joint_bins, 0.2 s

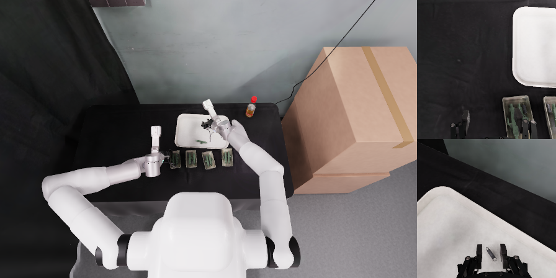R joints 72 8 -105 -35 91 20 1, 676 -20 40, 60 38 -71, 53 -85 0, 27. L joints -86 52 115 -114 -122 1 59, 461 206 93, 58 5 -81, 8 -100 0, 70. Camera -4 -22 1184, 45 -1 -90, 1 -100 1

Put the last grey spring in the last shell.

128 127 128 130 128 128 129 99 128 128 128 128 128 128 128 254
